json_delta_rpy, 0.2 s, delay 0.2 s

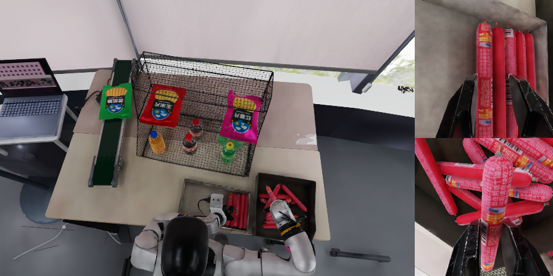R 208 -323 88, 33 -18 -92, -44 84 -32, 16. L 200 -133 39, 56 -44 -70, -10 -88 47, 28. Camera -10 -43 1113, 44 1 -90, 5 -100 1

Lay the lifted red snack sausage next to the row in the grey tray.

{"right": {"position": {"x": 0.4, "y": -0.1, "z": 0.0}, "grip": 0.00}, "left": {"position": {"x": 0.8, "y": 1.6, "z": 4.9}, "rotation": {"roll": -2.1, "pitch": -0.9, "yaw": -1.0}, "grip": 0.46}}
